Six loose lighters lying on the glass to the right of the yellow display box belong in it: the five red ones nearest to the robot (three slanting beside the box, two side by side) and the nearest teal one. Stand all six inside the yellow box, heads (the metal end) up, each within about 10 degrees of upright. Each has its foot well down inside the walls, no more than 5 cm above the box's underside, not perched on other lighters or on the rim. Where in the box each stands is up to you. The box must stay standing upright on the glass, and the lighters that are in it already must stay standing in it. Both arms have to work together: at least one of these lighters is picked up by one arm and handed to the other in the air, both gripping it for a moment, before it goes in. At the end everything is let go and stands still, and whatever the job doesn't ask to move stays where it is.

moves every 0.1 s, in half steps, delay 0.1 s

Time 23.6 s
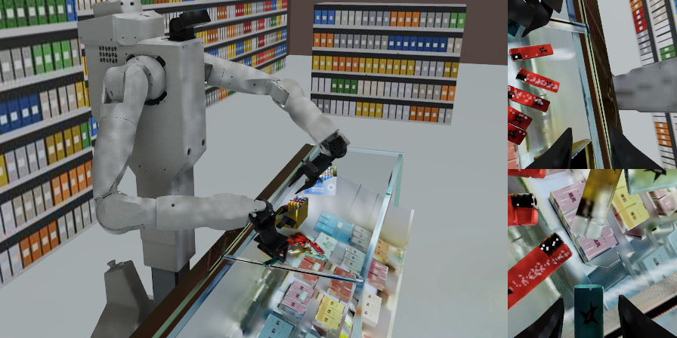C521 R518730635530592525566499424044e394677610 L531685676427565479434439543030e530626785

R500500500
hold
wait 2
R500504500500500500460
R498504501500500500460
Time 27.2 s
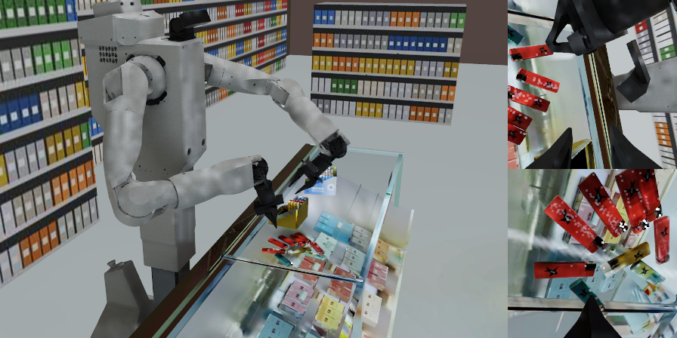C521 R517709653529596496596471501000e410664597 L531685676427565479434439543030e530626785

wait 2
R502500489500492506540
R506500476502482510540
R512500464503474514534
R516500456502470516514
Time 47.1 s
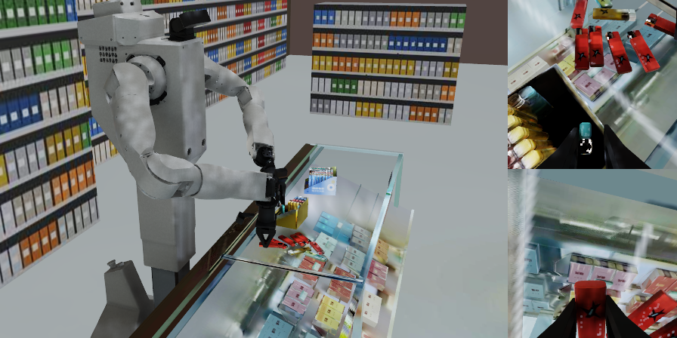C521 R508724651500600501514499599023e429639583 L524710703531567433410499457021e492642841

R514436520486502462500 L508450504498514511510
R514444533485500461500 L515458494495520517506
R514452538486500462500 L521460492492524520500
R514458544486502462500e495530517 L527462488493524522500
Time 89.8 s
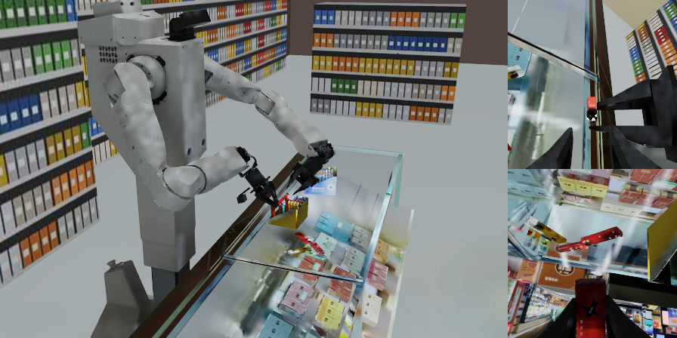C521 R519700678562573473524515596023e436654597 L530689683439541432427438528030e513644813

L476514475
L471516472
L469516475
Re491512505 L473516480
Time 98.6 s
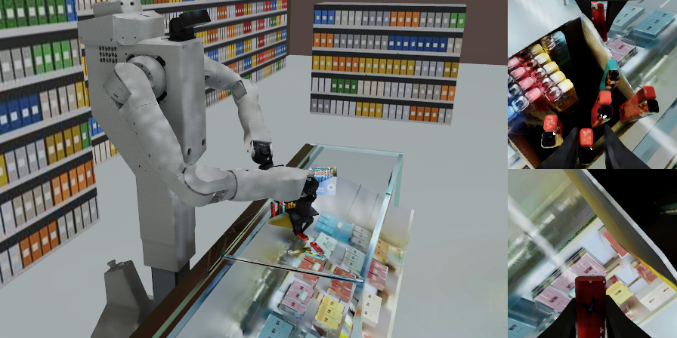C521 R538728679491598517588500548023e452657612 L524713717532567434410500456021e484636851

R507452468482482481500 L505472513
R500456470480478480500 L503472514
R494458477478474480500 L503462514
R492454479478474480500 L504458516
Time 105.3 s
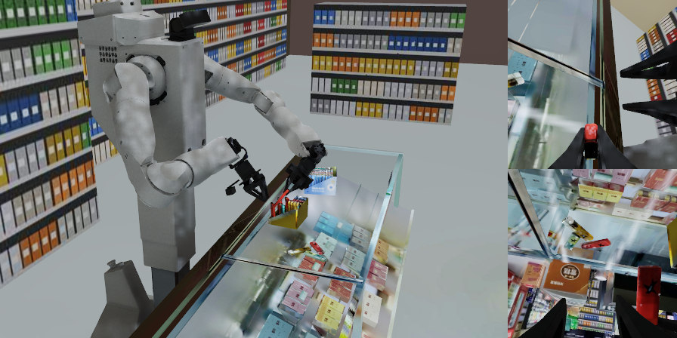C521 R508690668559576472525516596040e426646587 L527689680447545428421444523010e511643817

R477478449 L496498563508484486491
R479484437 L501506572509482484491
R476490436 L506506574509476479491
R479490444 L492496560506484487491
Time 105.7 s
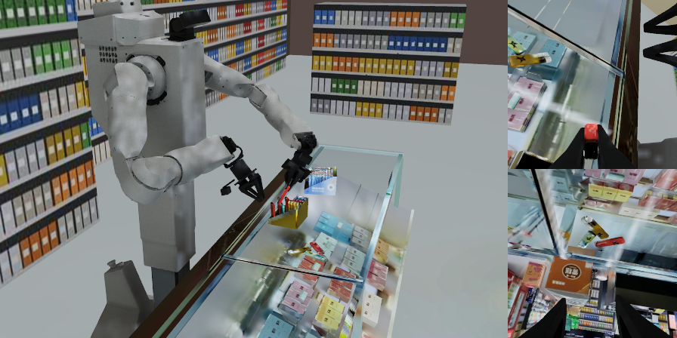C521 R504686659559576473524515596040e418640581 L528689691464554424412454508010e505639830

R486514450 L498506571508482486491
R491536471 L505508573509476479491
R493534481 L491498557505484485491
R489524487 L493508569508482486491
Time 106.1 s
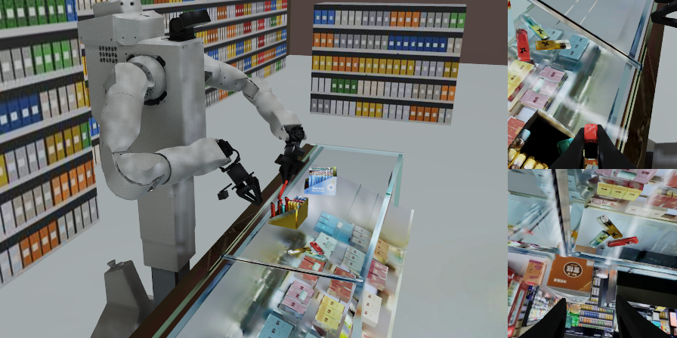C521 R502688652560575473524516596040e411636576 L527689703481561423407464495010e497633843

R498506494 L502508574509476479491
L492502558505484485491
L493512569508482486491
L499514573509476479491
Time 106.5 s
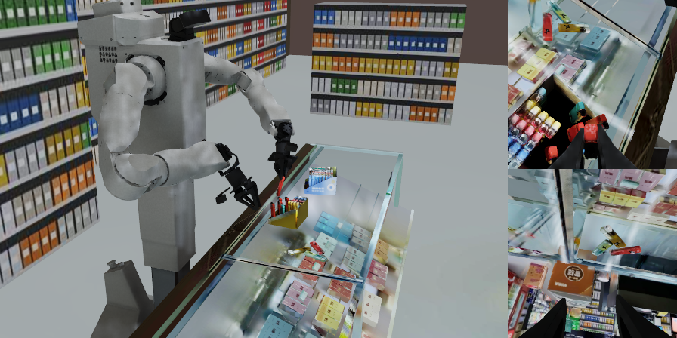C521 R501690651559576472524516596040e409636576 L526690714498565424405476481010e489625853

L488506555507484485491
L489522564510484486491
L499528562508480482491
L490522548506484487491
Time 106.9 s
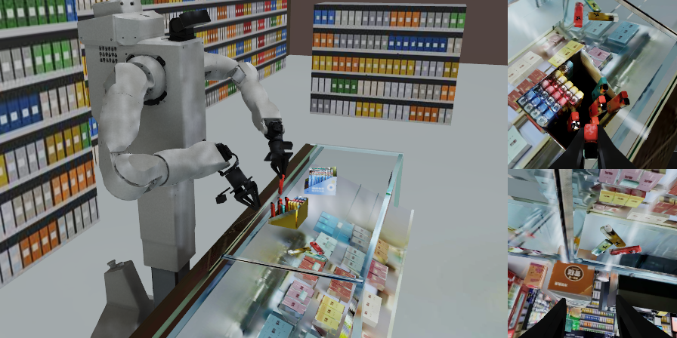C521 R501690651559576472524516596040e409636576 L526692724517567428406489467010e483619859

L492534535508488493491
L505534513505490490491
L504530500501492491491
L500528496502494495491
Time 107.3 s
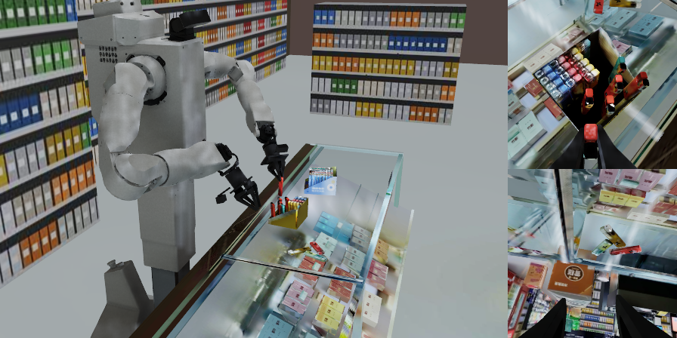C521 R501690651559576472524516596040e409636576 L526697730529568432409498459010e480617862

L498526501503494497491e494524496
L502516499e492520496
L498518501
L494524502
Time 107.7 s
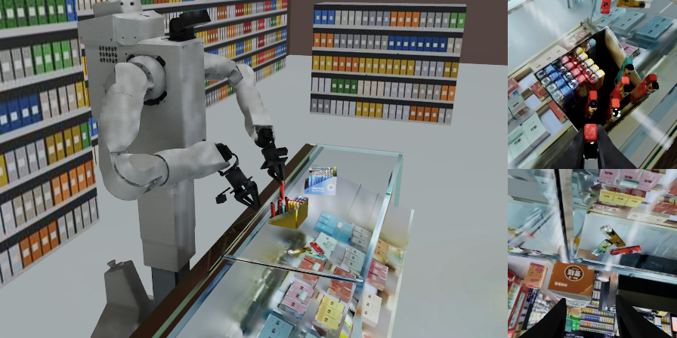C521 R501690651559576472524516596040e409636576 L526701729533567433410500456010e480621861

L502520499
L503518497
L501512497
L500506500
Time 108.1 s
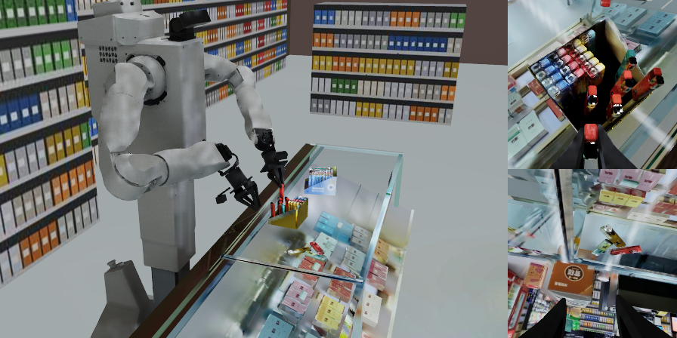C521 R501690651559576472524516596040e409636576 L526704729532568434410500456010e480623860

hold
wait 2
L504506492
L506510483
L506514476
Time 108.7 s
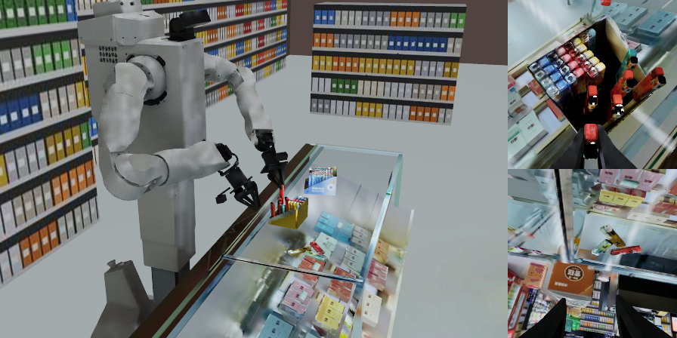C521 R501690651559576472524516596040e409636576 L527705729533568434410500456010e480624859

L502518476
L501524487
L500524496
L501516497
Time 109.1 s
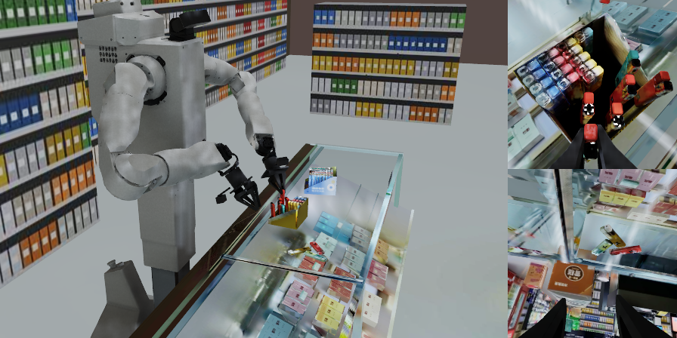C521 R501690651559576472524516596040e409636576 L527709725532568434410500456010e481629857

L501512497
L499512496
L499514496
L497514497
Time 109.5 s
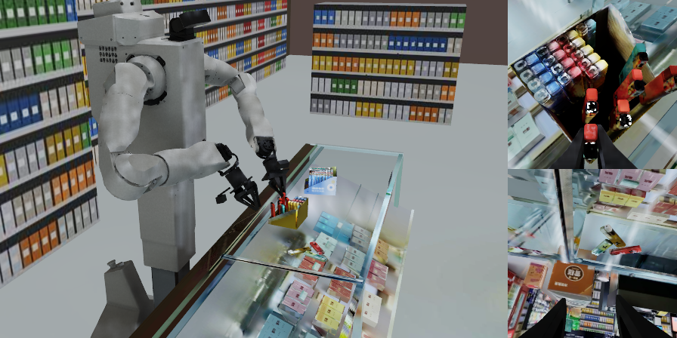C521 R501690651559576472524516596040e409636576 L528712726533568435410501456010e481630856

L499512496
L499512496
L499508496500500500514
L499502496500500500513
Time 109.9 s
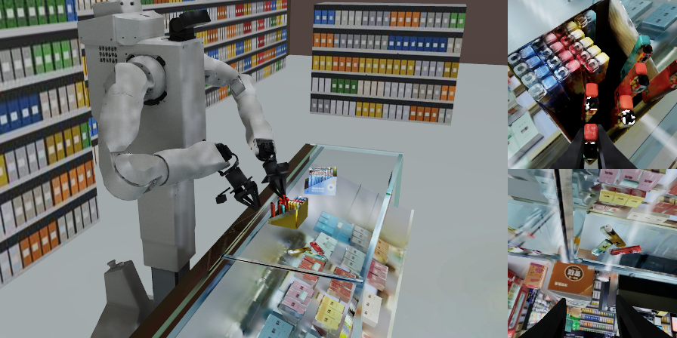C521 R501690651559576472524516596040e409636576 L528714726533568435410501456010e481631855

L499502496498500501511
L497502499
hold
hold
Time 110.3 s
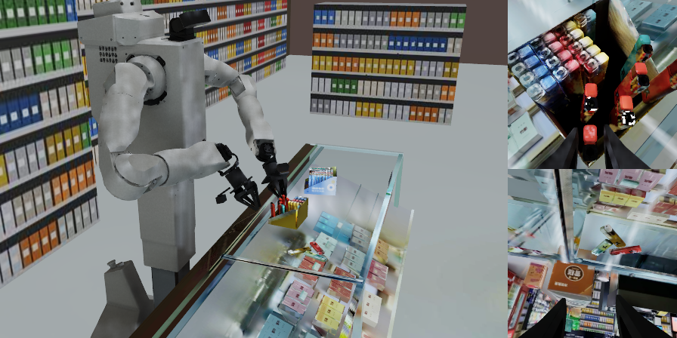C521 R501690651559576472524516596040e409636576 L528715726533568434410500455021e481632855

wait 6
L503492501
L503484503
L505478507
L503476509
L507474514
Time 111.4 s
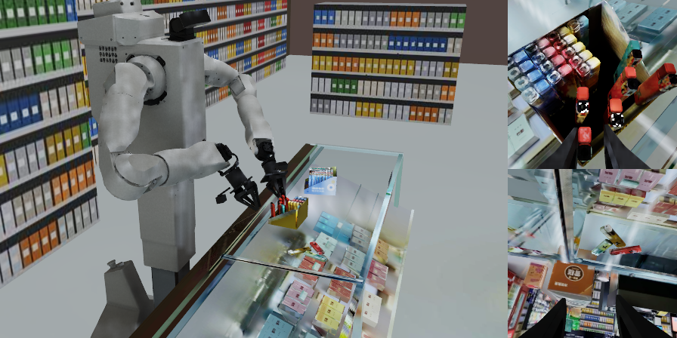C521 R501690651559576472524516596040e409636576 L527713725532567433410499456021e481631856

L507470512
L505462513
L504458516
L501438521
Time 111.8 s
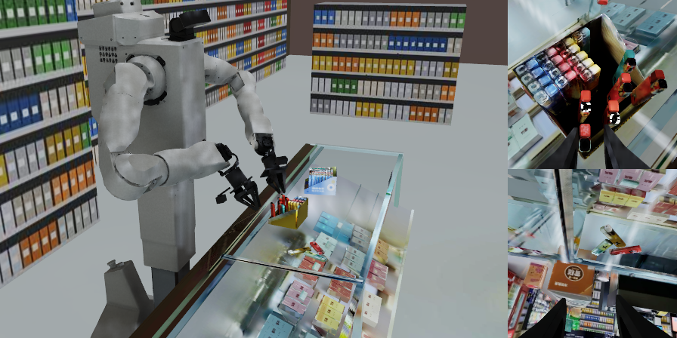C521 R501690651559576472524516596040e409636576 L526707726532567433410499456021e480627858

L500420523
L498422529
L498434535
L498468529
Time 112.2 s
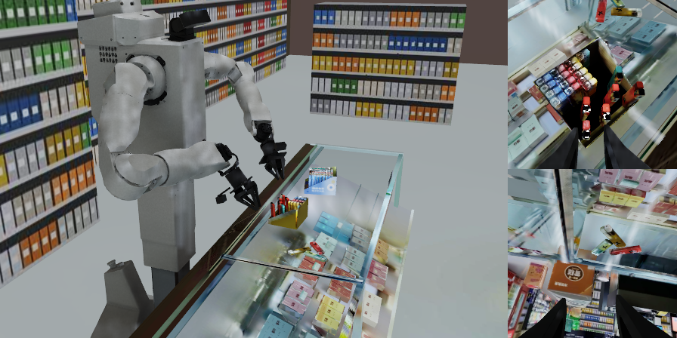C521 R501690651559576472524516596040e409636576 L525693729532567433410499456021e479618862

L502488518
L504498505
hold
hold
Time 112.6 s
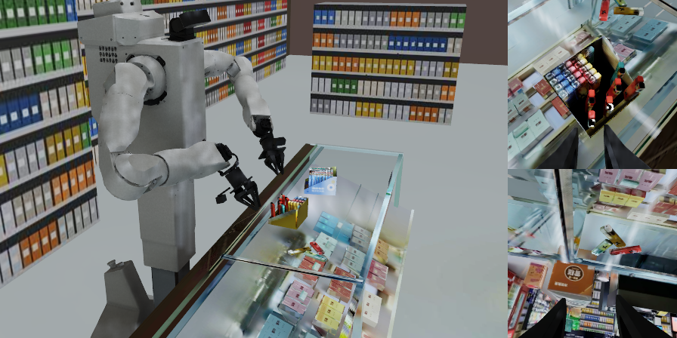C521 R501690651559576472524516596040e409636576 L525690732533568434410500456021e478613864

hold
hold
hold
hold
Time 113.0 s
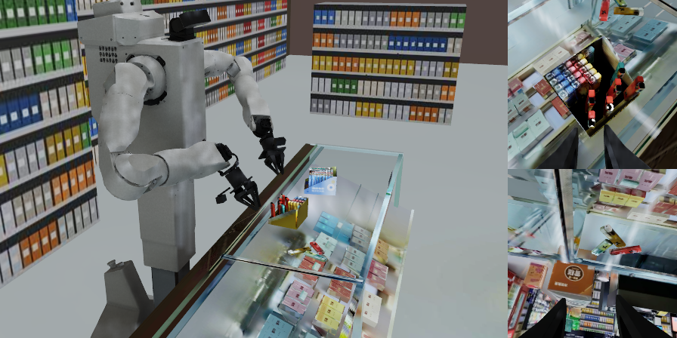C521 R501690651559576472524516596040e409636576 L525690732533568434410500456021e478613864

hold
hold
hold
hold
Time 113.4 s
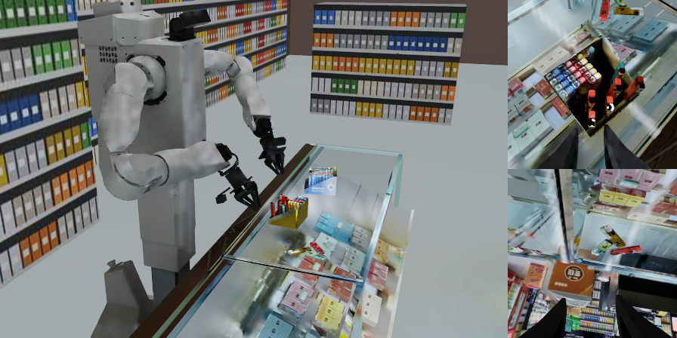C521 R501690651559576472524516596040e409636576 L525690732533568434410500456021e478613864

hold
hold
hold
hold
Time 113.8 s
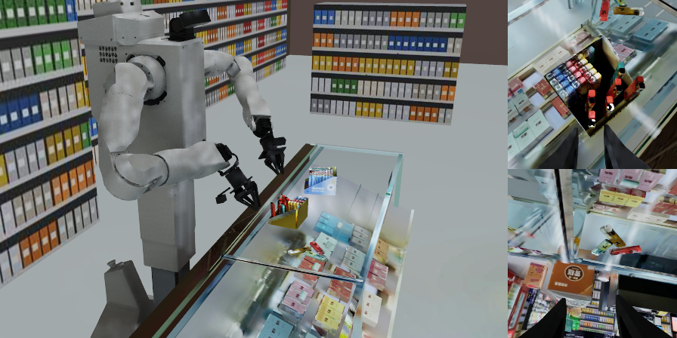C521 R501690651559576472524516596040e409636576 L525690732533568434410500456021e478613864

done
